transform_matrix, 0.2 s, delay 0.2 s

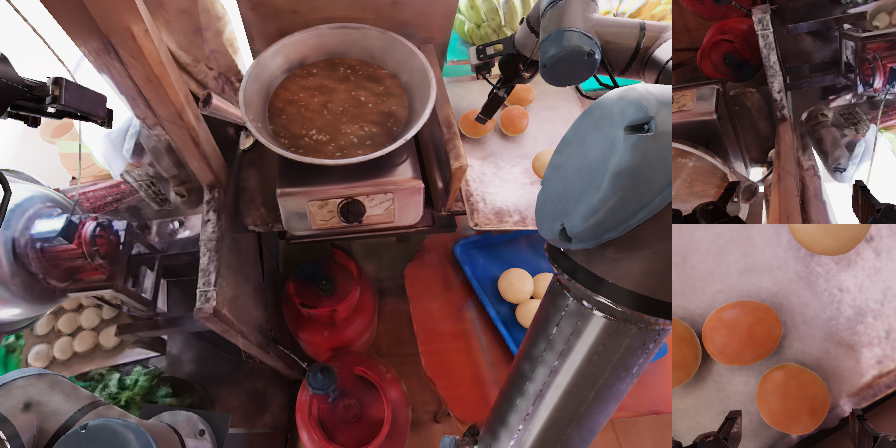R 726 -227 196, 9 18 -98, -90 43 0, 85. L 377 372 498, 46 1 -89, -3 100 0, 88. Camera 80 -1 842, 46 10 -88, 11 -99 -5
right matrix: -0.422 -0.902 0.087 0.726 -0.884 0.431 0.182 -0.227 -0.202 0.000 -0.979 0.196; gripper: 0.085
left matrix: -0.887 -0.026 0.460 0.377 -0.024 1.000 0.011 0.372 -0.461 -0.001 -0.888 0.498; gripper: 0.088

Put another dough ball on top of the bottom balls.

right matrix: -0.421 -0.903 0.086 0.729 -0.884 0.430 0.182 -0.224 -0.202 0.001 -0.979 0.166
